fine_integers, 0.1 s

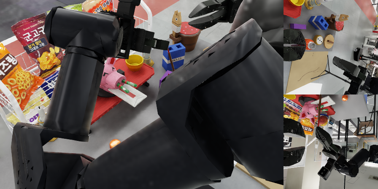R 299 -207 347, 50 86 -11, 0 12 99, 22. L 330 -121 289, -11 -84 -53, -98 0 19, 4. Camera -13 426 726, 44 -55 -71, -78 -62 0
29879,-20726,34732,4710,20317,17958,2211,33005,-12130,28866,16432,-14810,7019,357

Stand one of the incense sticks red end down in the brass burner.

29899,-20742,34704,4738,20330,17922,2164,34291,-10382,29281,15810,-11944,6729,0
